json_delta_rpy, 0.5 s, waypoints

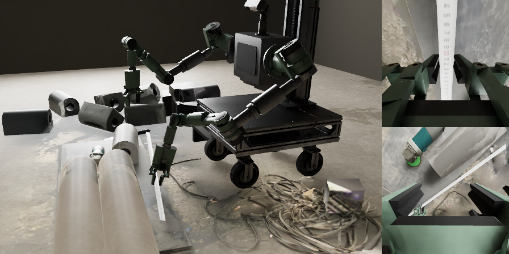R 560 -285 363, 3 2 -100, -76 -65 -4, 75. L 535 79 71, 27 -5 -96, 95 -17 28, 24. Camera 938 1676 956, -32 -88 -34, -94 34 0

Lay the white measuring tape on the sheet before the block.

{"right": {"position": {"x": -0.8, "y": -0.6, "z": -2.4}, "rotation": {"roll": 0.3, "pitch": 0.6, "yaw": 0.9}}, "left": {"position": {"x": 7.4, "y": -35.4, "z": -20.9}, "rotation": {"roll": -0.3, "pitch": 0.0, "yaw": -0.4}, "grip": 0.00}}
